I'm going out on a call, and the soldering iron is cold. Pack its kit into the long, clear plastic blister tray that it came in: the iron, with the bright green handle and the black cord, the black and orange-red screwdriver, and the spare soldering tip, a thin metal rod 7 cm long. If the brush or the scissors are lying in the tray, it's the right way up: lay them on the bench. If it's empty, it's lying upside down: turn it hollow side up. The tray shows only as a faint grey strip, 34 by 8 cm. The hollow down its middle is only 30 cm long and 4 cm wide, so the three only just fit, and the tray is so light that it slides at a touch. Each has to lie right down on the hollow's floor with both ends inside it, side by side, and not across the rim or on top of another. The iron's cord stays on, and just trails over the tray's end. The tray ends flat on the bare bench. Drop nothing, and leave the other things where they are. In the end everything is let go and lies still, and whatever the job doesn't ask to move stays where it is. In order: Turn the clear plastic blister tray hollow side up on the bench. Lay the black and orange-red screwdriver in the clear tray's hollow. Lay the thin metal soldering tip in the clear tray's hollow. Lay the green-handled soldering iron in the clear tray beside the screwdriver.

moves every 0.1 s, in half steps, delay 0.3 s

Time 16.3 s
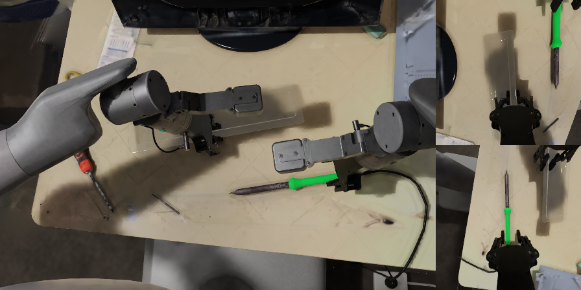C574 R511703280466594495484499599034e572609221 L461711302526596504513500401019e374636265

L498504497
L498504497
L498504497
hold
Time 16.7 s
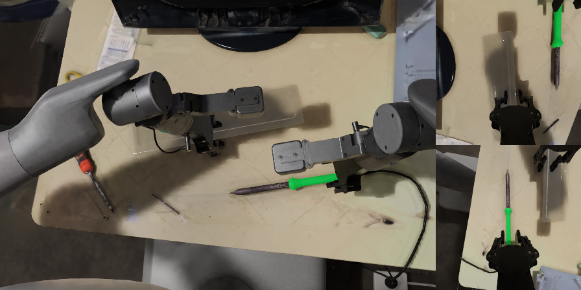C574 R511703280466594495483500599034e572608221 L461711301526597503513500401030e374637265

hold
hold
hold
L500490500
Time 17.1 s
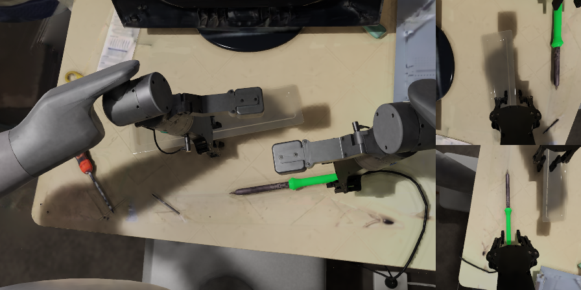C574 R511703280466594494483500599034e572608221 L461712301526597503513500401030e374637265

L498478501
L488452501502506499500
L477436502502510499500
L434448505503524498506
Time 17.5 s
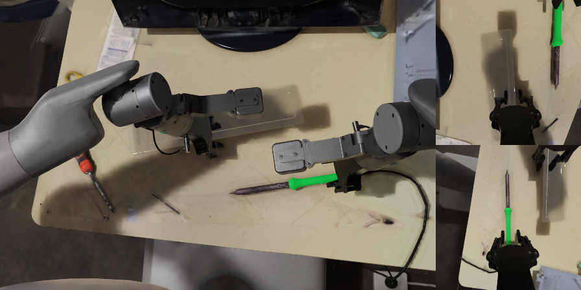C574 R511703280466594494483500599034e572608221 L460711301525597502513499401030e373636265

L398468502502538496506
L376480501500540497508
L378480502500540497505
L377486500502540499507
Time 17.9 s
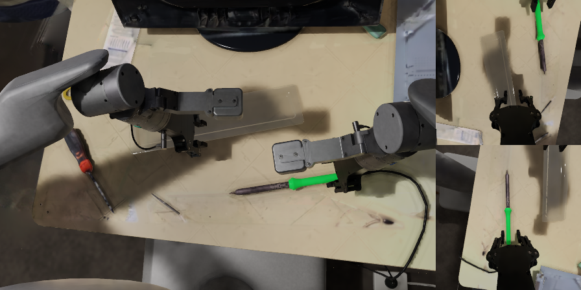C574 R511703280466594495483500599034e572608221 L452702300528596498499499400034e364628267

L377490500502542499505
L379498499500542497500
L378504502500540497500
L379512499499538498500
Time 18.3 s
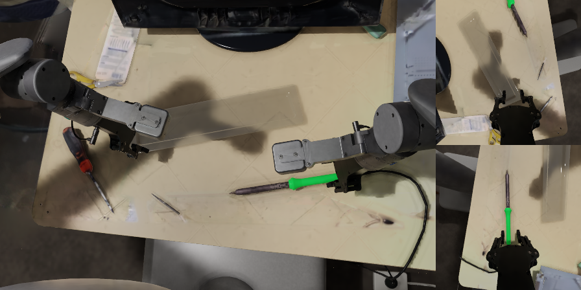C574 R511703280466594495483500599034e572608221 L427699298529595489468498405042e346615262

L379514499499538498500
L394514500502534499500
L410512500502528499500
L442508499499518498500
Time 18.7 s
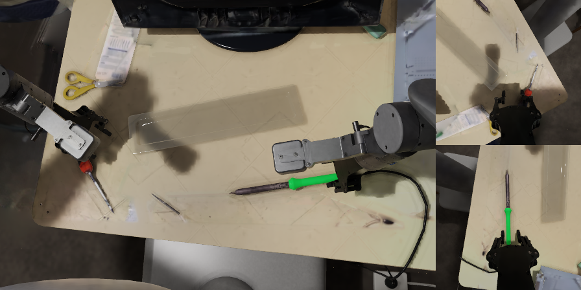C574 R511703280466594495483500599034e572608221 L403700297527594479440499420043e338608256

L462504503500510500500e498482507
L485500504500506500500e499484508
L494498505
L501498504
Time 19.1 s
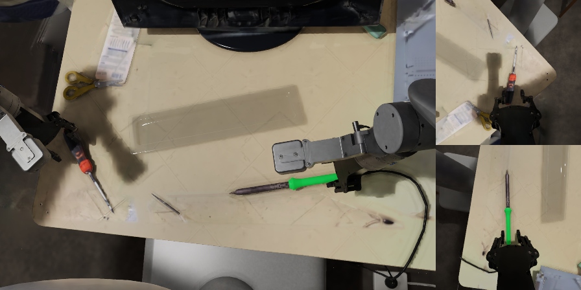C574 R511703280466594495483500599034e572608221 L387703296524594475427500432043e335606253

hold
hold
hold
hold
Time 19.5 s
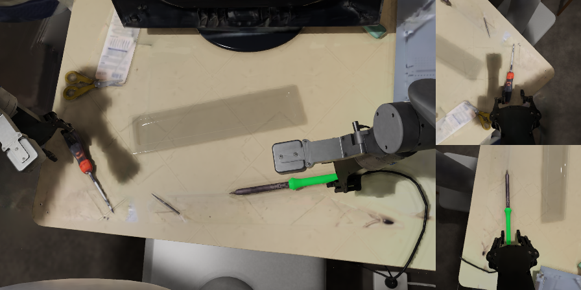C574 R511703280466594495484500599034e572608221 L385703296523594474426500433043e336604254

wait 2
L503502500502504499500
L506502501502510499500
L512508503501518502500
L516510505501526502500
L515520504500522500500e521498532
L508528504500514500500e519498528
L501528502501506502500
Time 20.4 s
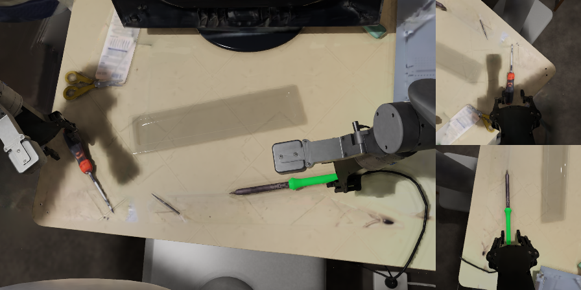C574 R511703280466594495484500599034e572608221 L387704297520594473419500441043e337605256

L501524502
L499516498500500500460
L499508496500500500460
L499504498500500500468
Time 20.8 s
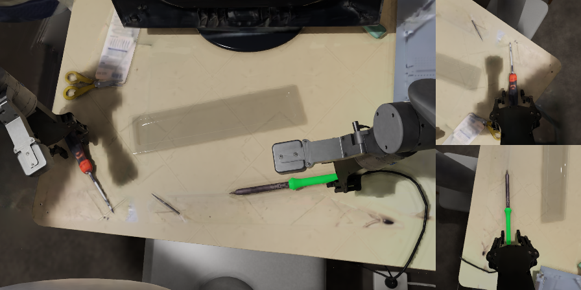C574 R511703280466594495484500599034e572608221 L389709298518594472415501448043e341606261

L499502498498500501475
L500502497498500501475
L500502497500500500475
L499494498
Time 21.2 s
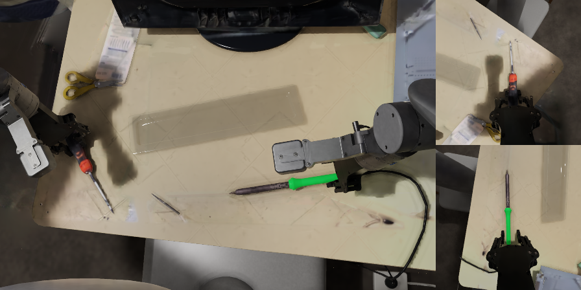C574 R511703280466594495484500599034e572608221 L389710298518594472415501448026e341606261

L497484500
L496462505
L495444514e490462503
L496450515e492462506
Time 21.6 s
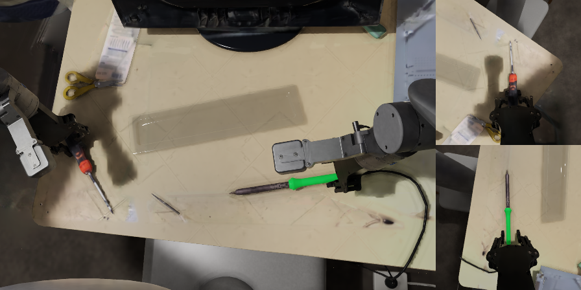C574 R511703280466594495484500599034e572608221 L389709297518594471415500448026e341606261

L496466511
L499484506
L500494503
hold
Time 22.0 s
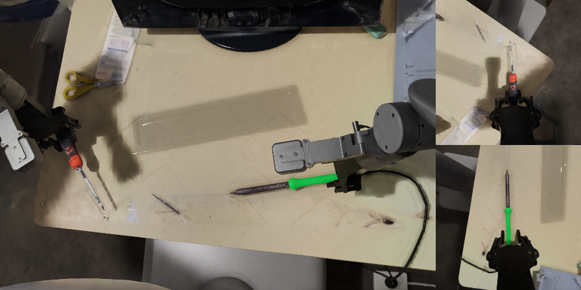C574 R511703280466594495484500599034e572608221 L388701299518594471415501448026e339601261

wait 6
L508498501500496500490
L514496502500490500490
L529492505500480500490
L540490510500472500490
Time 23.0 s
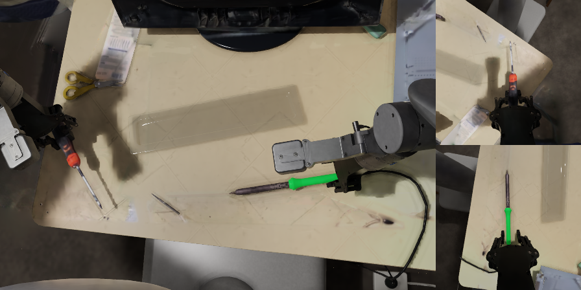C574 R511703280466594495484500599034e572608221 L388700299518594472415501447026e339600261

L556490511500464500490e504490509
L567492512500458497490e506492511
L567496512500456500490
L567498512500454500490
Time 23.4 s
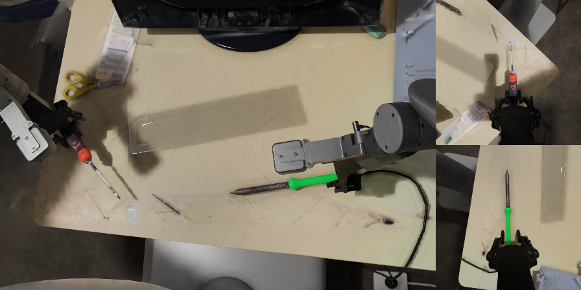C574 R511703280466594495484500599034e572608221 L394698300523594475426500433026e339600261

L573502510499456498490
L570506510499456498490
L572510509500456500490
L570512507500456500490
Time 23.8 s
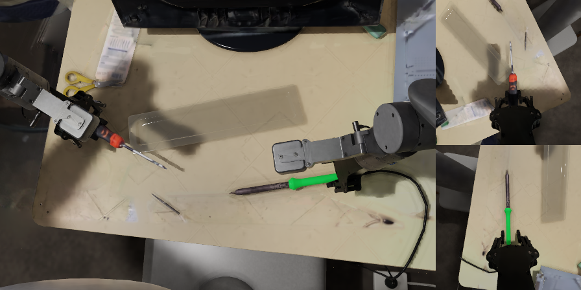C574 R511703280466594495484500599034e572608221 L408697304530594484453500412026e340600263

L572516506499456498490
L570520507499456498490
L561520504499462498490
L554518502499468498490e525556493
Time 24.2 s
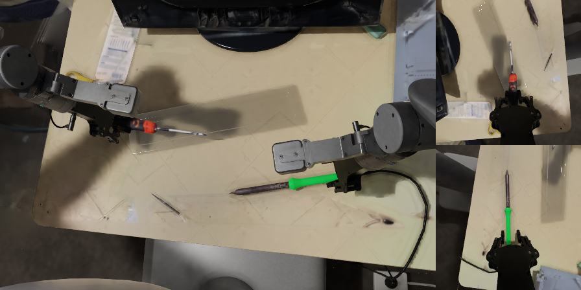C574 R511703280466594495484500599034e572608221 L422699307533594496486500401026e344605265

L536514501499478498490e520544493
L528510497499488498490
L512504499
L507502500
